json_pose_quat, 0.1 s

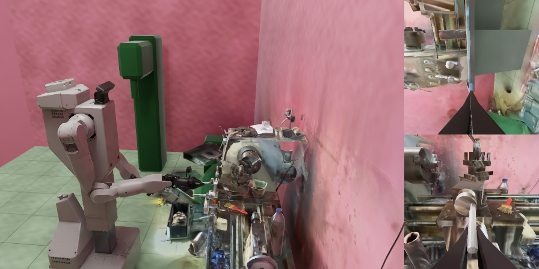R 717 -55 87, 100 0 -4, 0 -100 2, 11. L 403 191 -116, 97 2 -25, -25 0 -97, 0. Base. Head 0 33. Camera 919 -1715 1024, -11 93 -34, 99 12 0
{"right": {"position": [0.717, -0.055, 0.087], "rotation": [0.008, 0.721, 0.009, 0.693], "gripper": 0.011}, "left": {"position": [0.403, 0.191, -0.116], "rotation": [0.438, -0.563, 0.555, -0.427], "gripper": 0.000}, "base": [0.000, 0.000, 0.000], "head": [0.000, 0.581]}

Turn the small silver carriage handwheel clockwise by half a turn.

{"right": {"position": [0.717, -0.053, 0.085], "rotation": [-0.040, 0.719, -0.032, 0.693], "gripper": 0.000}, "left": {"rotation": [0.438, -0.564, 0.554, -0.427]}}
